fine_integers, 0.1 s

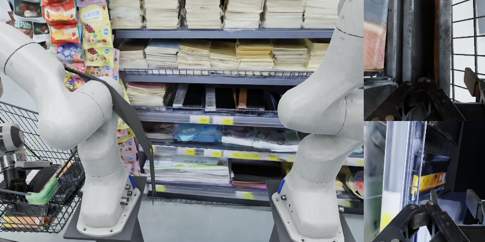R 420 -384 108, 86 15 -49, 49 9 87, 44. L 7 703 -124, -70 -30 -65, -70 15 70, 44. Camera -525 -3 700, 80 9 -59, 8 -100 -5
41976,-38408,10834,14602,17346,10067,4411,682,70348,-12427,16083,-16486,-3896,4413

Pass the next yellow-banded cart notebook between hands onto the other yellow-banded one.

41977,-38400,10832,14594,17351,10057,4438,522,68877,-9962,16308,-17496,-5661,4379
